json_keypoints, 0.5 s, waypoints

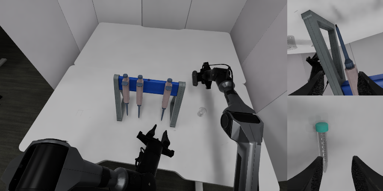R 652 -277 86, 65 5 -76, 73 24 64, 37. L 249 -55 156, 91 -18 -37, 29 91 28, 40. Camera 24 -25 710, 57 9 -82, 15 -99 0
{"right": {"points": [574.0, -283.3, 176.3, 631.8, -283.7, 67.4, 672.9, -270.3, 103.9]}, "left": {"points": [138.9, -33.8, 200.4, 257.3, -27.2, 165.1, 239.8, -82.5, 147.8]}}

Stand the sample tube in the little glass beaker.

{"right": {"points": [591.3, -283.4, 115.7, 650.8, -283.0, 7.8, 690.9, -270.7, 44.2]}, "left": {"points": [138.9, -33.8, 200.5, 257.5, -26.6, 165.3, 239.6, -83.2, 147.7]}}
